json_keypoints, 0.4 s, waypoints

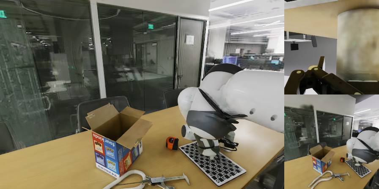R 513 -360 70, -24 -92 -31, 96 -27 6, 88. Camera 62 431 608, 88 -38 -30, -40 -91 -3
{"arm": {"points": [541.2, -249.2, 107.9, 460.7, -345.0, 66.9, 564.8, -374.1, 73.4]}}

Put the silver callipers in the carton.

{"arm": {"points": [541.6, -126.4, 190.9, 475.5, -212.9, 116.9, 580.6, -235.7, 128.8]}}
